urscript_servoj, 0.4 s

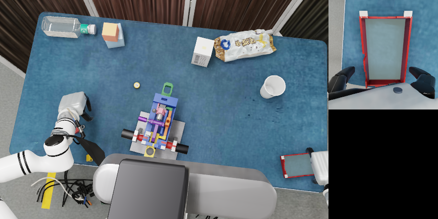R joints -19 -91 79 -66 151 34 63, 299 -518 46, 0 0 -100, 97 24 0, 90, tips -8 47 130, -8 153 137, -15 88 81, -33 87 76, -52 92 73. L joints -30 -84 -49 -112 -17 72 86, 374 265 61, -18 -37 -91, 86 39 -33, 25, tips -7 74 137, -6 122 144, 6 89 89, 23 90 84, 42 97 82. Camera 197 -20 1105, 21 3 -98, 13 -99 0
servoj([-0.3290, -1.5799, 1.3870, -1.1558, 2.6430, 0.5852, 1.1005]) # right
rq_move(31) # right
set_thumb([-0.008, 0.047, 0.130]) # right
set_index([-0.008, 0.153, 0.137]) # right
set_middle([-0.015, 0.088, 0.081]) # right
set_ring([-0.033, 0.087, 0.076]) # right
set_little([-0.052, 0.092, 0.073]) # right
servoj([-0.5160, -1.4740, -0.8626, -1.9525, -0.3036, 1.2573, 1.5033]) # left
rq_move(193) # left
set_thumb([-0.007, 0.074, 0.137]) # left
set_index([-0.006, 0.122, 0.144]) # left
set_middle([0.006, 0.089, 0.089]) # left
set_ring([0.023, 0.090, 0.084]) # left
set_little([0.042, 0.097, 0.082]) # left

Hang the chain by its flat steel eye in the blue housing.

rq_move(19) # right
set_thumb([-0.008, 0.048, 0.130]) # right
set_index([-0.008, 0.152, 0.137]) # right
servoj([-0.2802, -1.5772, -0.7092, -2.1181, 0.1487, 1.4464, 1.3171]) # left
rq_move(173) # left
